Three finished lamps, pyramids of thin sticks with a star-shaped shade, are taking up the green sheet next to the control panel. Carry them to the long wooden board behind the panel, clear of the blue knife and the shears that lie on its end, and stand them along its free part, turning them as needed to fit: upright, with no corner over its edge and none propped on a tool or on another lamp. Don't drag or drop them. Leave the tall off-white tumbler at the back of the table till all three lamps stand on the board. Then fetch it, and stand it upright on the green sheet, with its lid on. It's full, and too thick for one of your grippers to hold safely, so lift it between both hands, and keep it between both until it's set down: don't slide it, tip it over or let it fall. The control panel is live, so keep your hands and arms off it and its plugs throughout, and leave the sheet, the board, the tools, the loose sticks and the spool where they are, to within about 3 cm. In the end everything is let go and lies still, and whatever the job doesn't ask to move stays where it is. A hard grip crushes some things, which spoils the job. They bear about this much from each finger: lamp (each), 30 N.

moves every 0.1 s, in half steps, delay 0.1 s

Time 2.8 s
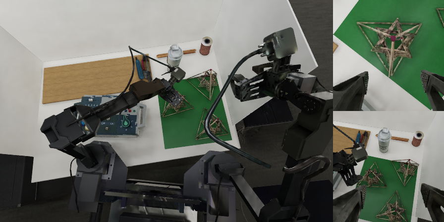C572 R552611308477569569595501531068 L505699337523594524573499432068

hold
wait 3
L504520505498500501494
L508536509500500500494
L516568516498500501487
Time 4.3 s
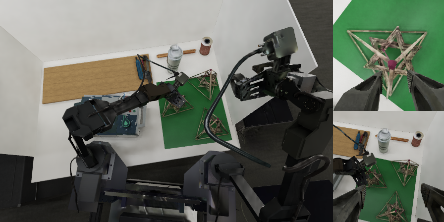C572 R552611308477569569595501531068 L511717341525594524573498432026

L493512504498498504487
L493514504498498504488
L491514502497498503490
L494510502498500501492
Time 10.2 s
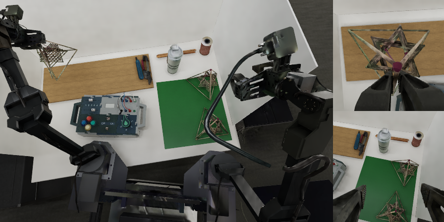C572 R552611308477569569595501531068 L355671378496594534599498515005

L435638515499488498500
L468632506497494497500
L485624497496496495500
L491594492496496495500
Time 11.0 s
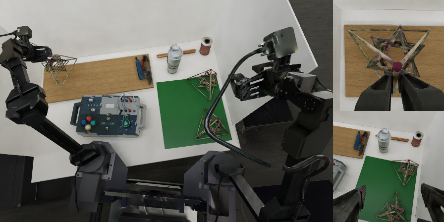C572 R552611308477569569595501531068 L348696381494593535598499518005

L494522489495498497500
L495520491
L495518491
L495514491
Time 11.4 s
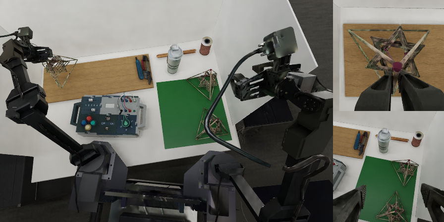C572 R552611308477569569595501531068 L348697381495594534598499519005

L496512493
L499508496
L500504497
hold
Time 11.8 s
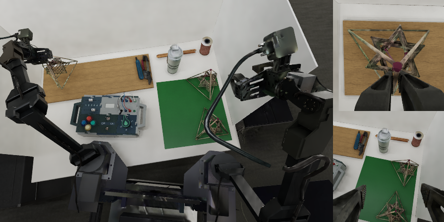C572 R552611308477569569595501531068 L347699380495594533598498519005

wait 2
L500520500
L500538500
L500562500503498500500
L499574498
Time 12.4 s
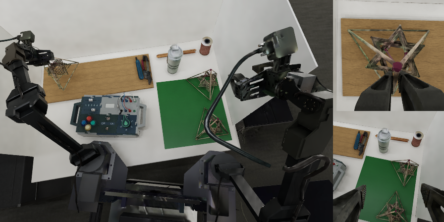C572 R552611308477569569595501531068 L347704379495594533598498520005

L497564500
L498550501
L500534503
L498528501
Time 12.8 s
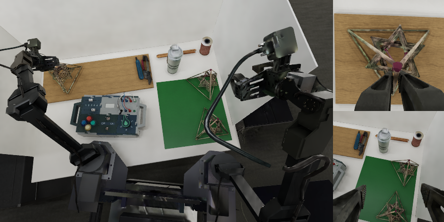C572 R552611308477569569595501531068 L347714379495594533598498521005

L500516503
L501506502
L502504499
hold
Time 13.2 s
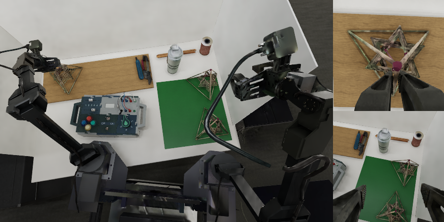C572 R552611308477569569595501531068 L347716379495594534598498521005

L502504499
L502504499
hold
L502504499
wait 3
L502502499497500500523
L502502499497500500523
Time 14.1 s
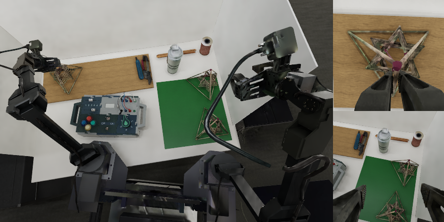C572 R552611308477569569595501531068 L347717379495594533598498520018

L500500500500500500515
L498496504
L498494504
L498492504
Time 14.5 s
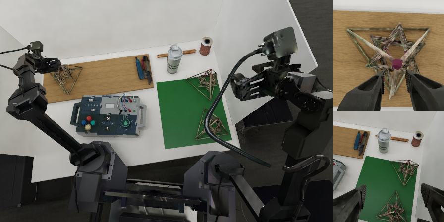C572 R552611308477569569595501531068 L347717378495594532598498520028

L498492504
L500478497500500500505
L501458492501500502505
L504418476501500502514
L506382464504500502511
L541372446504504502516
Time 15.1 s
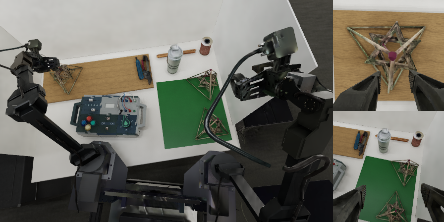C572 R552611308477569569595501531068 L349704375496594533598497519043

L573380432501508502511
L617420431500516500508
L651458437500522500500
L669488440500526500500
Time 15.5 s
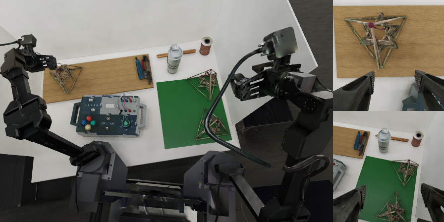C572 R552611308477569569595501531068 L365692365498594534599498513053

L670496442500526500500
L665498441500526500500
L663502440498526501500
L663504440498526501505
